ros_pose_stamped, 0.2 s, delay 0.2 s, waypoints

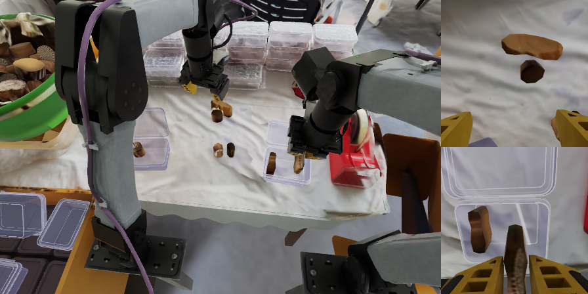R 231 -120 98, 15 8 -99, -11 -99 -9, 17. L 398 124 108, 9 0 -100, -33 -94 -3, 65. Camera -83 7 548, 57 11 -82, 11 -99 -5
right_pose: {position: {x: 0.2311, y: -0.1203, z: 0.0975}, orientation: {x: -0.995, y: 0.060, z: -0.071, w: 0.043}}
right_gripper: {position: 0.0173}
left_pose: {position: {x: 0.3984, y: 0.1238, z: 0.1077}, orientation: {x: -0.985, y: 0.166, z: -0.047, w: 0.007}}
left_gripper: {position: 0.0653}

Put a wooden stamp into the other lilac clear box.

right_pose: {position: {x: 0.2308, y: -0.1209, z: 0.0977}, orientation: {x: -0.994, y: 0.059, z: -0.074, w: 0.045}}
right_gripper: {position: 0.0000}
left_pose: {position: {x: 0.4013, y: 0.1012, z: 0.0764}, orientation: {x: -0.983, y: 0.180, z: -0.035, w: -0.004}}
left_gripper: {position: 0.0650}
